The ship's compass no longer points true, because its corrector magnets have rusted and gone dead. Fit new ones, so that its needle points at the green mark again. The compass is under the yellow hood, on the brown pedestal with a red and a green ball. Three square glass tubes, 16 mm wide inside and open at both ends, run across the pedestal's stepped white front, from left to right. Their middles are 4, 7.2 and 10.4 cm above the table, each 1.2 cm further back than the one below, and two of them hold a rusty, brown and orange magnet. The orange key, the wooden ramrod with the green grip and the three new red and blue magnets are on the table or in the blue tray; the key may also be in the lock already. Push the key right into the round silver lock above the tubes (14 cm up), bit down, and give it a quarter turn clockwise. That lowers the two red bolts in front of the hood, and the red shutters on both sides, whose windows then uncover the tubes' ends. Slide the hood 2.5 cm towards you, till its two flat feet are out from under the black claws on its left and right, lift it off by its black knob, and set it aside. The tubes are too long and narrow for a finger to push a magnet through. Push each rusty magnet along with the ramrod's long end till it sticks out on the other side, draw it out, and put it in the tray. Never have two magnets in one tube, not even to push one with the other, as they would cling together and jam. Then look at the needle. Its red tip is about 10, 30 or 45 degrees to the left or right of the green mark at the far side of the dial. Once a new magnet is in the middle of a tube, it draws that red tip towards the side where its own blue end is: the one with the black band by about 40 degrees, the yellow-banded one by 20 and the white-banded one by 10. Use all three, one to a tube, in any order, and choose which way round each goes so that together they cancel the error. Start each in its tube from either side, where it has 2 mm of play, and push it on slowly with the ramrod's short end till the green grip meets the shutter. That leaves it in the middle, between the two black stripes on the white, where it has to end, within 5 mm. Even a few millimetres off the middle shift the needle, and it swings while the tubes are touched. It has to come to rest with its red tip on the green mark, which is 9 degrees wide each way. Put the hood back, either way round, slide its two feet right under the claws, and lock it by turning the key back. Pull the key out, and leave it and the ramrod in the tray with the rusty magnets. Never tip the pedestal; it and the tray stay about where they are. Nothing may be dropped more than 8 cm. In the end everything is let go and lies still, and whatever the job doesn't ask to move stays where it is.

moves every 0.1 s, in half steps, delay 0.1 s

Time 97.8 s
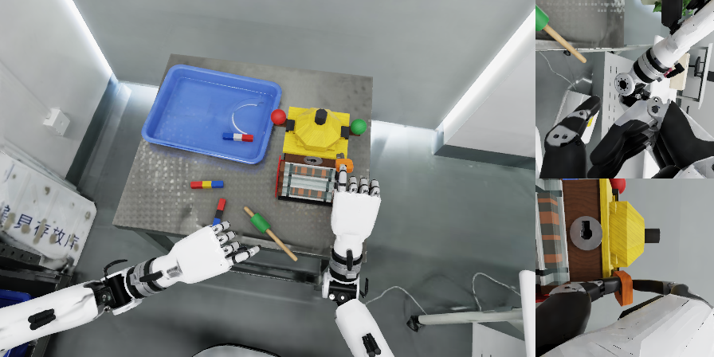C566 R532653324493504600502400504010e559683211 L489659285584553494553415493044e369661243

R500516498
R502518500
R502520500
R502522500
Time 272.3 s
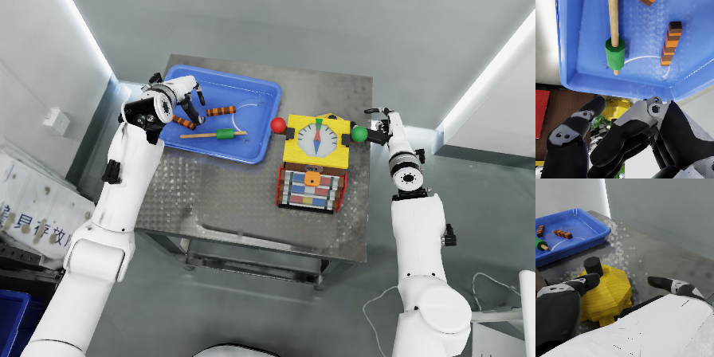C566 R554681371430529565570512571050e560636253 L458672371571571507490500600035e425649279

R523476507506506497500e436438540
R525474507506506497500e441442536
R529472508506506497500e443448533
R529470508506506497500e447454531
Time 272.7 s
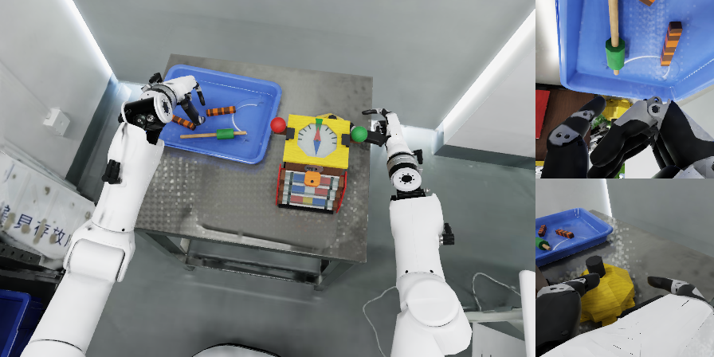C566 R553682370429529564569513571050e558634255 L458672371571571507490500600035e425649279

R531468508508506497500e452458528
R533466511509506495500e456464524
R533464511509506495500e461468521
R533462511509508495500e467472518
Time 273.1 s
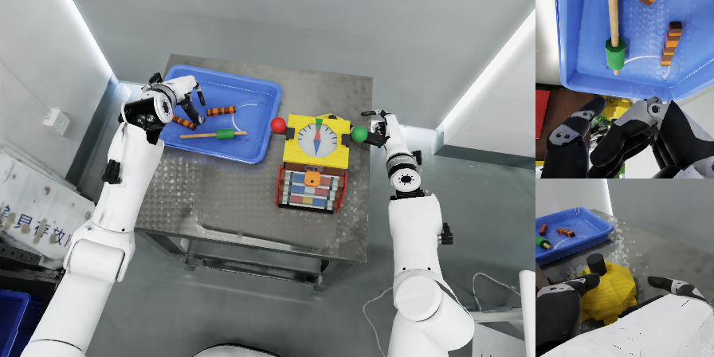C566 R553682370429529564569514571050e556632256 L458672371571571507490500600035e425649279

R533460512509508495500e472474514
R531462512509506495500
R529464512509506495500
R529468510508506497500e487486506
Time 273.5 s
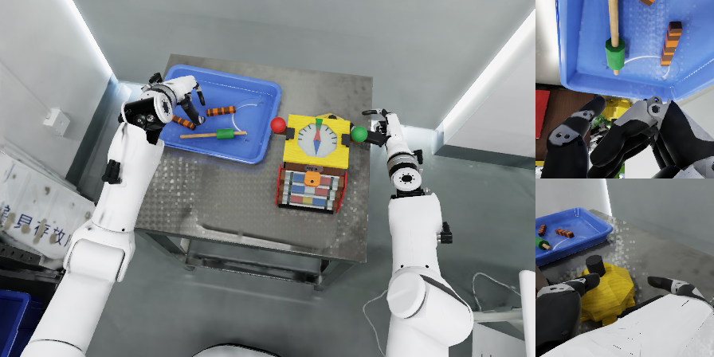C566 R554681371429529564570513571050e553630258 L458672371571571507490500600036e425649279

R525472507508506497500e487486506
R521470509508504497500
R523470509506504497500
R529472508506506497500
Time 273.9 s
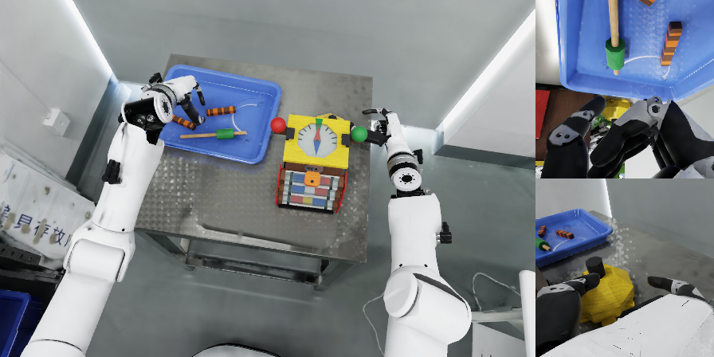C566 R554680371430528565570512571050e552629258 L458672371571571507490500600036e425649279

R522480505505504497500
R514490502
R508494501
R506496501
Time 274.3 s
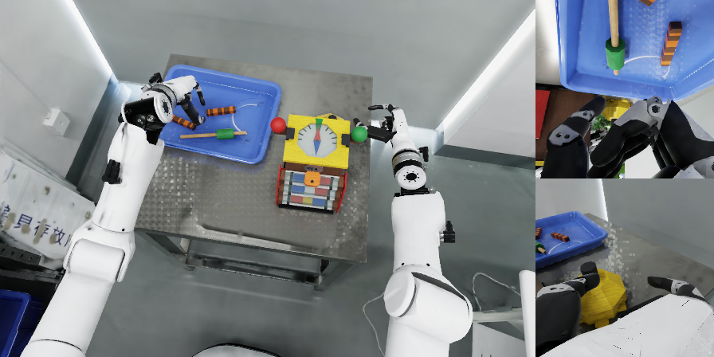C566 R556678372431528567571510570050e552629258 L458672371571571507490500600036e425649279

R504498501
hold
hold
hold
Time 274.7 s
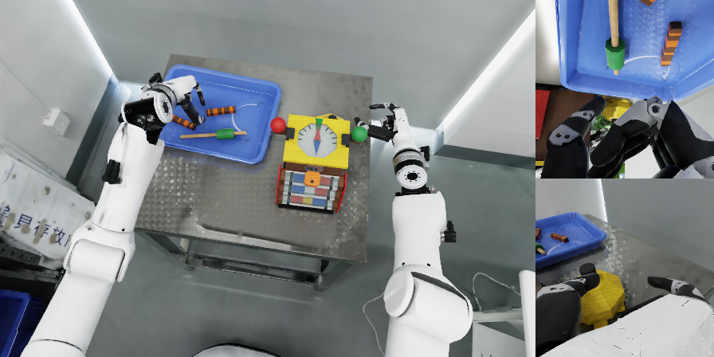C566 R557677372431528567571509570050e552629258 L458672371571571507490500600036e425649279

hold
R503502506
R504502513
R502504514
R498508512
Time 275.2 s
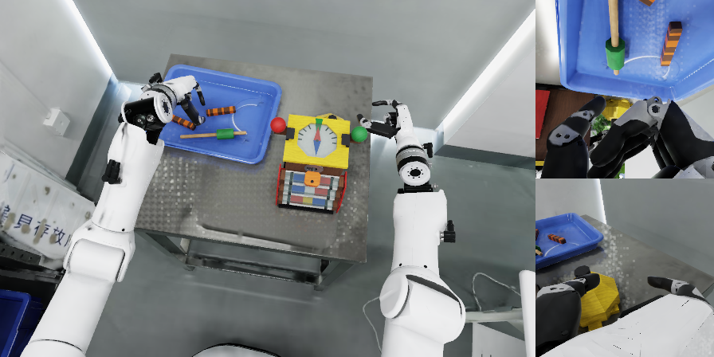C566 R559676374431528567571509569050e551634258 L458672371571571507490500600036e425649279

R495508503500502500500
R498506502
hold
hold
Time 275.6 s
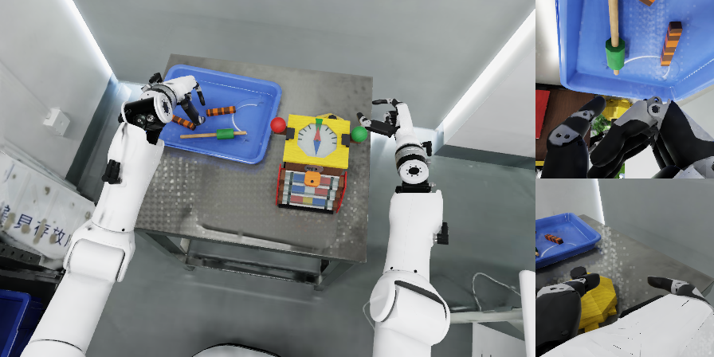C566 R558676374432528568572508569050e549639257 L458672371571571507490500600036e425649279

hold
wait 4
R504496501502500500500
R506492501506500499500
R512488500511500495500
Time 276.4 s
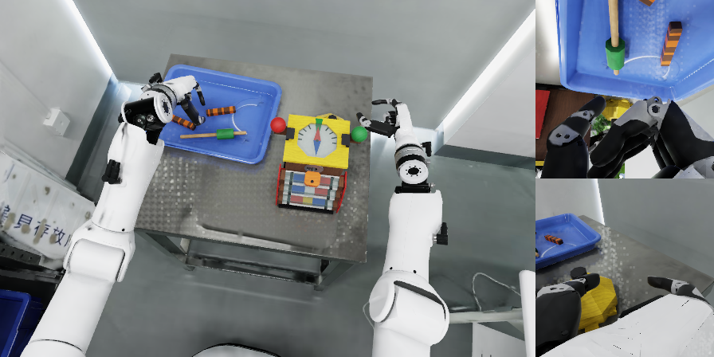C566 R558676375432527568572507569050e549641257 L458672371571571507490500600036e425649279

R516486498513500494500
R521480495517500490500
R523478493522500489500
R518484484522500487500
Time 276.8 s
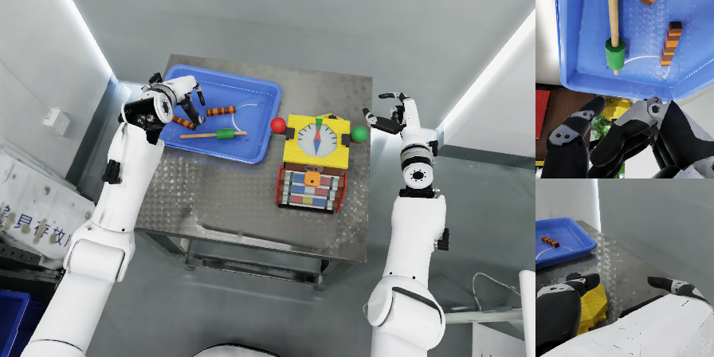C566 R562670374433522571572494569050e549647254 L458672371571571507490500600036e425649279

R517480480522500485500e500556474
R514474474524498485500
R510480469522498485500
R498504484505500497500
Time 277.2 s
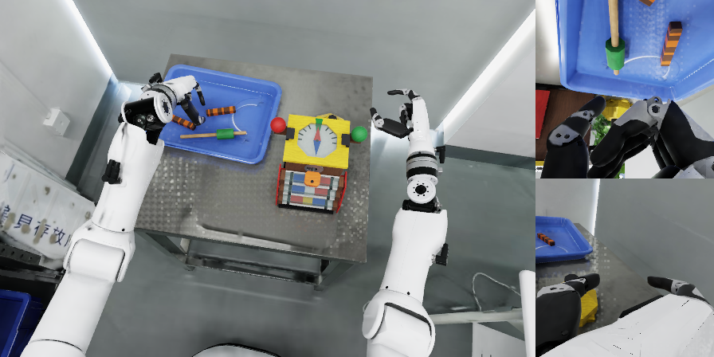C566 R564665371434517573570477568050e549655250 L458672371571571507490500600036e425649279

R482532498485500508500
R467540506474500513500
R469530508476500513500
R477518507485498508500
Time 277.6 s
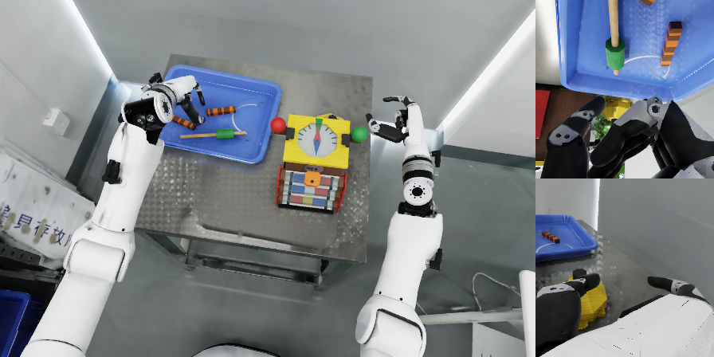C566 R560671370434522572571490569050e546658249 L458672371571571507490500600036e425649279

R481512507487498506500
R483514506487500506500
R481514506487500506500
R483512506489500505500
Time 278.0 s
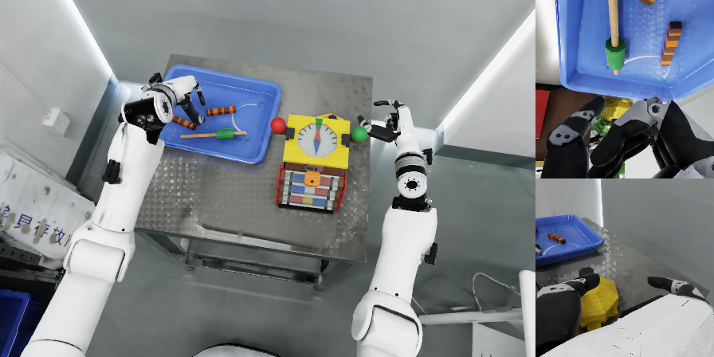C566 R557675371432525569572500570050e545657251 L458672371571571507490500600036e425649279

R491504505495500503500
R494502503495500503500
R494504503494500503500
R492504503494500503500
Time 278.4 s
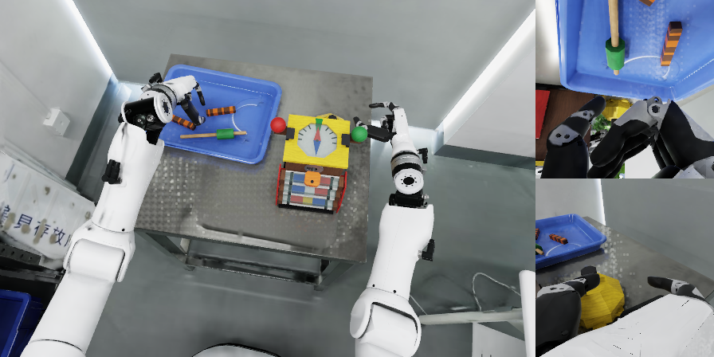C566 R556676371432526568572506569050e544655252 L458672371571571507490500600036e425649279

R492504503
R492506503496500501500
R492506503494500503500
R495500503e510492501
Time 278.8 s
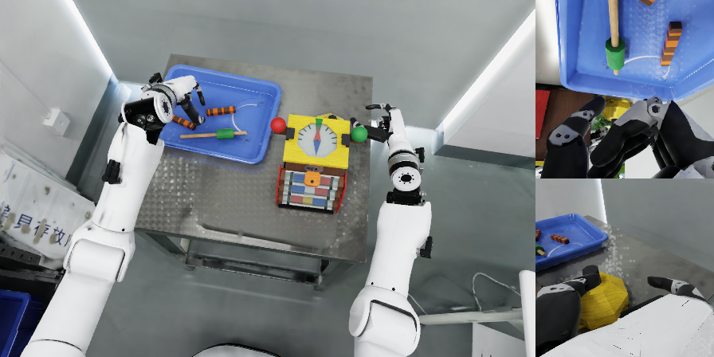C566 R554678372431527567572510569050e544654252 L458672371571571507490500600036e425649279

R498496502e510496499
R512500500
R510500499
R504500501
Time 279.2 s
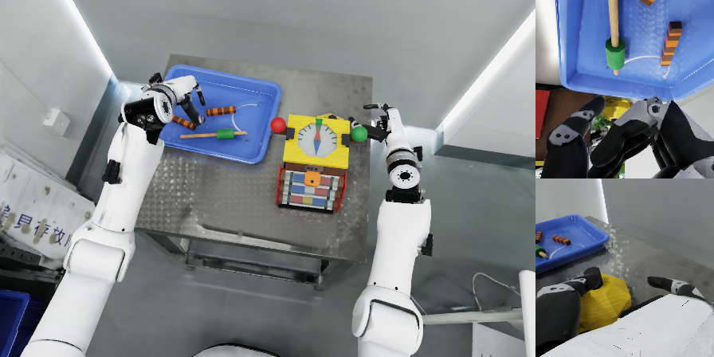C566 R553678372431527567571511569050e545654252 L458672371571571507490500600036e425649279

R504496501
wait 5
R496502501498500502508
R493502505495502503508
R489504507493504505500
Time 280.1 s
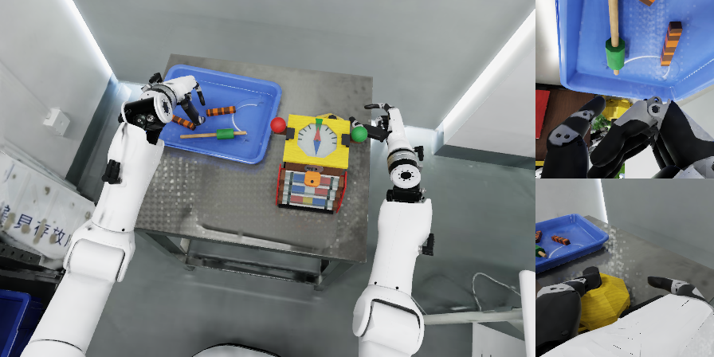C566 R554678372431528567572512568051e545653253 L458672371571571507490500600036e425649279

R487502506493504505500
R487502504
R489502505498502502506
R489504505495502503506
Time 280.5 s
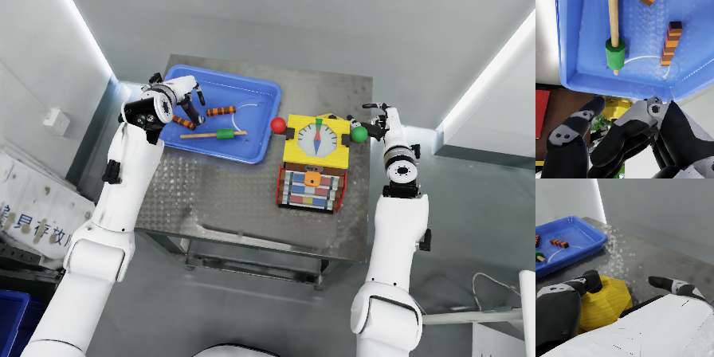C566 R552678373432528568573515566052e543651254 L458672371571571507490500600036e425649279

R487506504495502503505
R487502504495502503500
R485502504
R485502506
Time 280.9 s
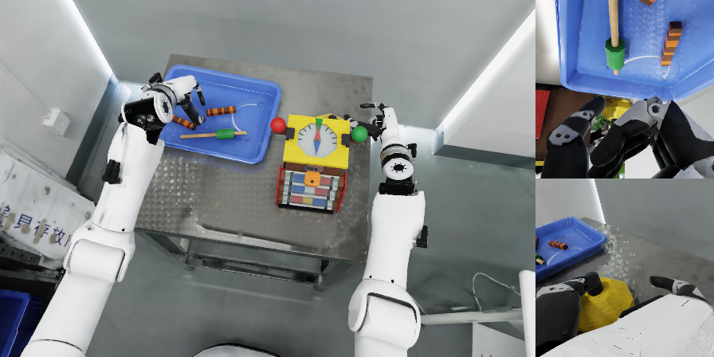C566 R551679374433529568574518565054e542650255 L458672371571571507490500600036e425649279

R485502504498502502500
R485500504
R483500504
R486504502
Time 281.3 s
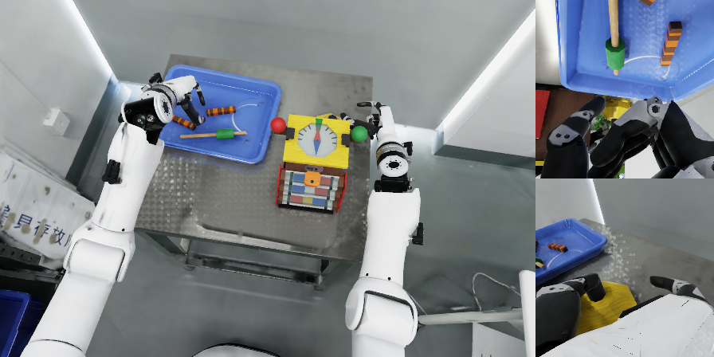C566 R549679375433529569574519564054e541649256 L458672371571571507490500600036e425649279

R486502502e504496501
R485504504
R496506501
R494502501
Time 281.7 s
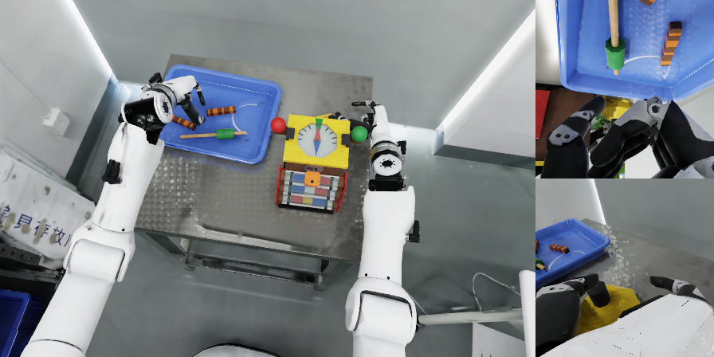C566 R546679376433529568574519564054e541649256 L458672371571571507490500600036e425649279

R490500503
R486502502
R484502502
R483502504
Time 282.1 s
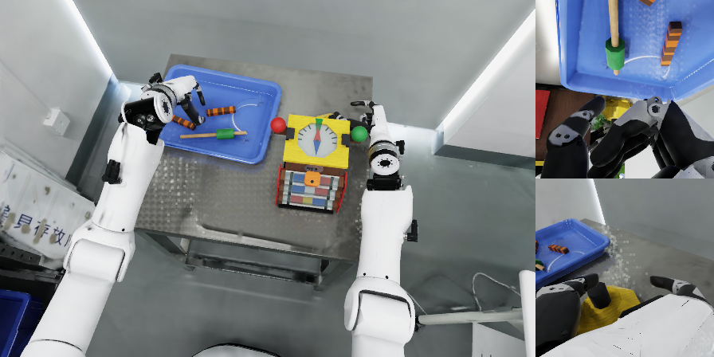C566 R545679376433529569574519564054e540649256 L458672371571571507490500600036e425649279

R488504502
R486502502
R486502502
R484502500
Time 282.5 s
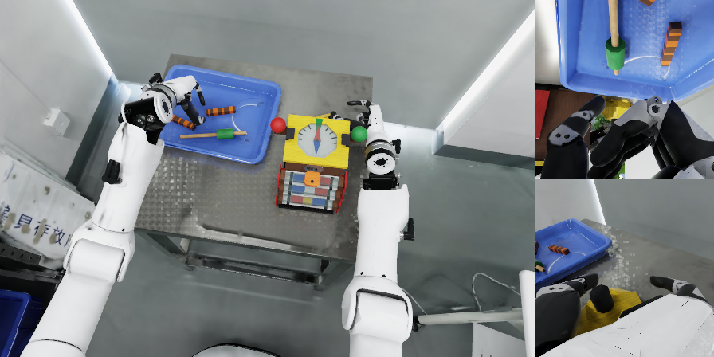C566 R543679376433529569574519564054e539648256 L458672371571571507490500600036e425649279

R486504500
R486510500
R488512498
R488510500
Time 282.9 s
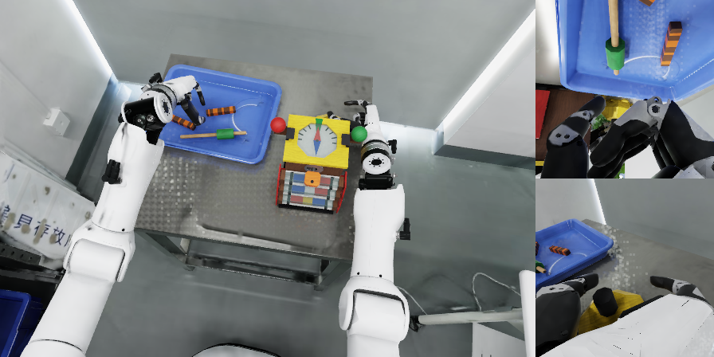C566 R541679377433529569574519564054e538649256 L458672371571571507490500600036e425649279

R490512501
R492510499
R494504499
R494508499
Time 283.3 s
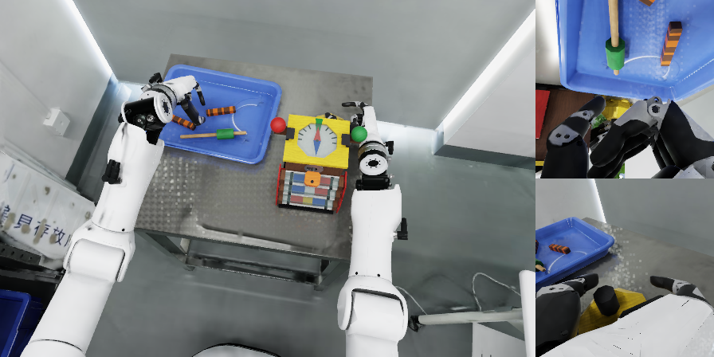C566 R540680377433529569574519564054e538648256 L458672371571571507490500600036e425649279

R494514499e508494501
R496516499e508492503
R508512499
R506508499
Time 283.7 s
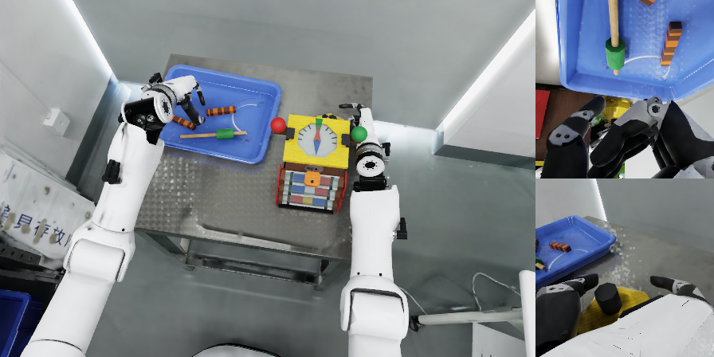C566 R539683377433529568574519564054e538648257 L458672371571571507490500600036e425649279

R500508500
R500506500
R500506498
hold
